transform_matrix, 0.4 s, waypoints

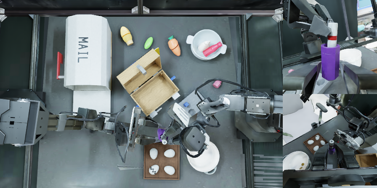R -77 -82 184, -52 66 -55, 69 70 18, 14. L -62 -73 124, -19 -98 6, -96 17 -23, 30. Camera -8 0 851, 11 -1 -99, 0 -100 1
right matrix: -0.500 0.695 -0.517 -0.077 0.288 0.697 0.657 -0.082 0.816 0.180 -0.549 0.184; gripper: 0.014
left matrix: -0.220 -0.957 -0.186 -0.062 0.097 0.168 -0.981 -0.073 0.971 -0.234 0.056 0.124; gripper: 0.030

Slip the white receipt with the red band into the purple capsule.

right matrix: -0.498 0.699 -0.513 -0.073 0.290 0.692 0.661 -0.082 0.817 0.180 -0.547 0.183; gripper: 0.000
left matrix: -0.219 -0.958 -0.186 -0.062 0.095 0.169 -0.981 -0.072 0.971 -0.232 0.055 0.124; gripper: 0.000
